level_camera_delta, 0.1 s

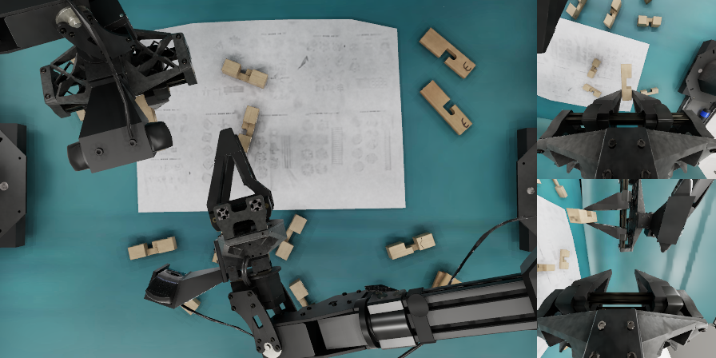R -41 467 48, -26 1 97, -2 -100 1, 48. L -153 539 104, 3 98 -22, -97 -3 -26, 18. Camera 698, 0 100 2, 100 0 0

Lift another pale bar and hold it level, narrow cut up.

R500500500500500500501 L534434520498453495482
